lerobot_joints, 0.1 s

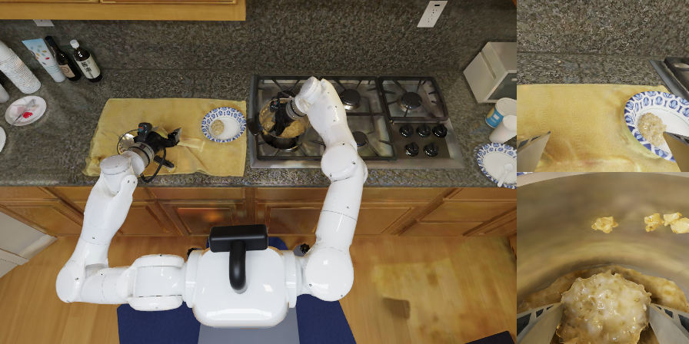R joints 11 -70 -37 -34 71 16 66, 637 -121 67, 19 49 -85, 95 -32 3, 58. L joints 83 -29 -99 -121 -90 50 23, 559 262 185, 87 -27 -41, -23 -96 13, 85. Camera -133 -28 1075, 48 -3 -87, -5 -100 1
{"right_j1.pos": 11.3, "right_j2.pos": -69.6, "right_j3.pos": -37.4, "right_j4.pos": -34.4, "right_j5.pos": 70.6, "right_j6.pos": 15.7, "right_j7.pos": 66.2, "right_grip.pos": 68, "left_j1.pos": 82.9, "left_j2.pos": -29.4, "left_j3.pos": -99.0, "left_j4.pos": -121.3, "left_j5.pos": -89.7, "left_j6.pos": 50.2, "left_j7.pos": 22.9, "left_grip.pos": 100}

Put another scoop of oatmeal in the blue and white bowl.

{"right_j1.pos": 10.9, "right_j2.pos": -69.6, "right_j3.pos": -37.4, "right_j4.pos": -34.5, "right_j5.pos": 70.7, "right_j6.pos": 15.5, "right_j7.pos": 65.8, "right_grip.pos": 62, "left_j1.pos": 82.9, "left_j2.pos": -29.4, "left_j3.pos": -99.0, "left_j4.pos": -121.3, "left_j5.pos": -89.7, "left_j6.pos": 50.2, "left_j7.pos": 22.9, "left_grip.pos": 100}
